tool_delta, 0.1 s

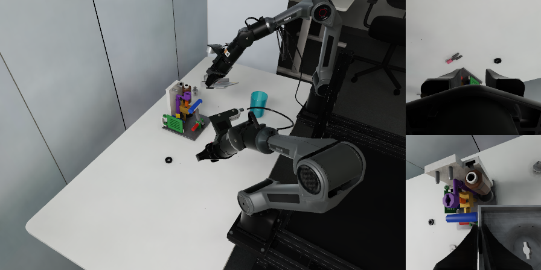R 27 666 1005, -54 84 -2, 53 35 77, 4. L 40 674 637, -26 82 51, -89 0 -46, 36. Camera 851, 0 69 73, 100 0 0

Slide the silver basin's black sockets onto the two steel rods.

R482481489499487520496 L500500500500500500499
